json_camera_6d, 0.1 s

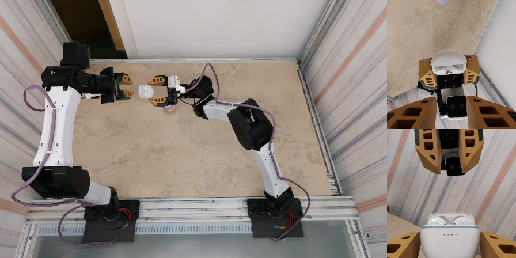R -152 -133 850, -96 6 -29, -8 -99 8, 49. L -208 -133 779, 59 -4 80, -8 -100 1, 22. Camera 939, 0 -49 -87
{"right": {"position": [-0.152, -0.133, 0.850], "rotation": [0.280, -0.104, -0.954, -0.083, -0.993, 0.084], "gripper": 0.049}, "left": {"position": [-0.208, -0.133, 0.779], "rotation": [-0.800, 0.074, 0.596, -0.083, -0.996, 0.013], "gripper": 0.022}}

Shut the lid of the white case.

{"right": {"position": [-0.148, -0.144, 0.871], "rotation": [0.235, -0.157, -0.959, -0.018, -0.987, 0.157], "gripper": 0.008}, "left": {"position": [-0.219, -0.146, 0.847], "rotation": [-0.825, 0.141, 0.547, -0.092, -0.989, 0.116], "gripper": 0.021}}
